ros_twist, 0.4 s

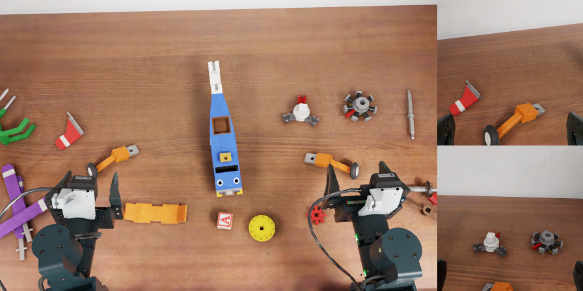R 244 -237 177, 99 3 -13, 3 -100 -1, 94. L 251 263 148, 96 -2 -26, -4 -100 -9, 85. Camera 24 20 904, 36 0 -93, -3 -100 -1

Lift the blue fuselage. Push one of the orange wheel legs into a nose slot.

right_twist: {linear: {x: 0.038, y: 0.115, z: -0.033}, angular: {x: -0.03, y: 0.50, z: 0.07}}
right_gripper: {position: 0.089}
left_twist: {linear: {x: 0.032, y: 0.013, z: -0.020}, angular: {x: 0.15, y: 0.32, z: -0.34}}
left_gripper: {position: 0.073}
